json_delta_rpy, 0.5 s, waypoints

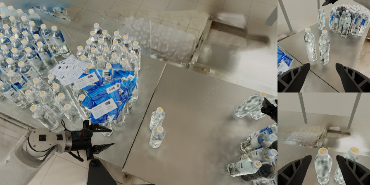R 419 -612 283, 85 -15 -50, -18 -98 0, 50. L 270 96 282, 17 -84 -51, -98 -20 1, 50. Camera 70 -3 1061, 46 -3 -89, -2 -100 2

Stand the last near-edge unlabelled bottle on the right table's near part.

{"right": {"position": {"x": 0.0, "y": -0.1, "z": 0.2}, "rotation": {"roll": 0.0, "pitch": 0.1, "yaw": 0.0}, "grip": 0.62}, "left": {"position": {"x": 40.3, "y": 187.9, "z": 0.6}, "rotation": {"roll": -0.6, "pitch": -0.5, "yaw": 18.4}, "grip": 0.62}}
